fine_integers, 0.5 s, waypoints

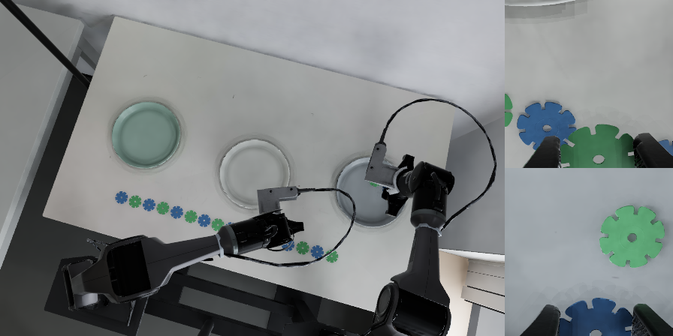R 414 -321 56, 0 0 -100, 100 -6 0, 31. L 231 -68 54, -2 -1 -100, 38 -93 0, 32. Camera 224 -37 986, 15 6 -99, 29 -96 -1
41403,-32086,5636,-22877,-21501,5,3146,23142,-6830,5437,30812,6056,-330,3166

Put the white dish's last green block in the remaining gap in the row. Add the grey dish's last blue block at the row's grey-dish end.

41403,-32086,5635,-22880,-21497,5,2476,21337,-8685,3040,28903,12447,-208,2533
